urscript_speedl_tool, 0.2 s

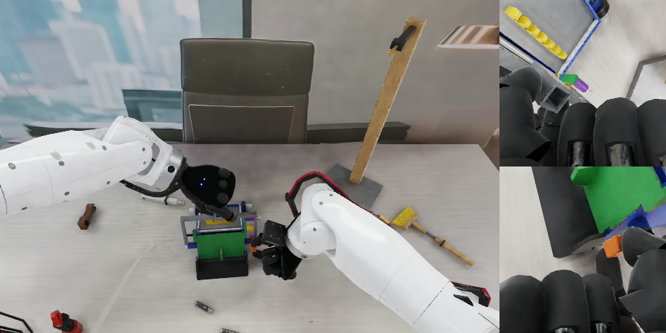R 18 655 358, -70 37 61, -1 -86 51, 11, tips -11 -137 188, -4 -152 186, -19 -117 104, -8 -115 99, 5 -116 88. L -67 562 389, 0 100 -1, 99 0 12, 16, tips -13 143 197, -10 162 190, -13 122 113, 1 121 103, 13 122 90. Camera 695, 0 73 69, 100 0 0

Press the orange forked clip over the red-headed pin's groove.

speedl(in_tool([0.000, 0.006, -0.004, 0.23, -0.05, 0.03]), a=5) # right
rq_move(255) # right
set_thumb([0.000, 0.000, 0.000]) # right
set_index([0.000, 0.000, 0.000]) # right
set_middle([0.000, 0.000, 0.000]) # right
set_ring([0.000, 0.000, 0.000]) # right
set_little([0.000, 0.000, 0.000]) # right
speedl(in_tool([0.000, 0.000, 0.000, 0.00, 0.00, 0.00]), a=5) # left
rq_move(255) # left
set_thumb([0.000, 0.000, 0.000]) # left
set_index([0.000, 0.000, 0.000]) # left
set_middle([0.000, 0.000, 0.000]) # left
set_ring([0.000, 0.000, 0.000]) # left
set_little([0.000, 0.000, 0.000]) # left
